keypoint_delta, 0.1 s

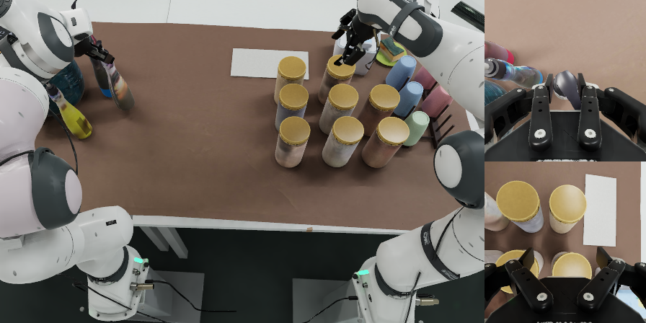R 275 816 765, -41 90 12, 1 -13 99, 88. L -396 819 744, 26 88 39, 84 -1 -54, 34. Camera 1077, 0 90 44, 100 0 0

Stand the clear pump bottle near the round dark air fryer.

L470496487460496536515495495
